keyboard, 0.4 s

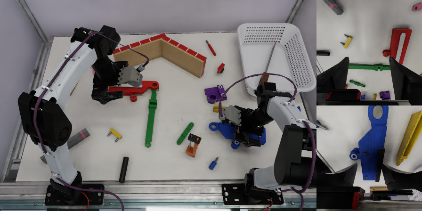R 296 903 387, -33 94 4, 14 1 99, 81. L -203 758 496, 16 99 -2, 7 1 100, 87. Camera 929, -3 87 50, 100 3 0

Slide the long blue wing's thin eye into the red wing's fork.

R> x1
